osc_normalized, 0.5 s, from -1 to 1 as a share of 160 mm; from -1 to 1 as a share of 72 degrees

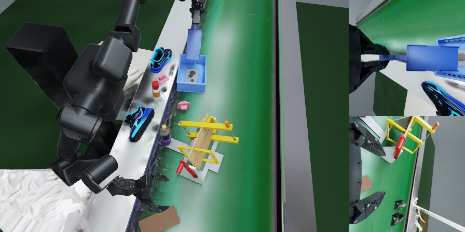R 379 -344 225, 80 20 -57, 26 -97 2, 108. L 266 831 297, -7 50 -86, -99 -14 0, 18. Camera 441 -513 1197, -13 50 -86, 97 24 -1

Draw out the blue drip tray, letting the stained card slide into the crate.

[0.000, 0.000, 0.000, 0.000, 0.000, 0.000, -1.00, 0.154, -0.180, -0.028, -0.028, -0.014, 0.042, 1.00]
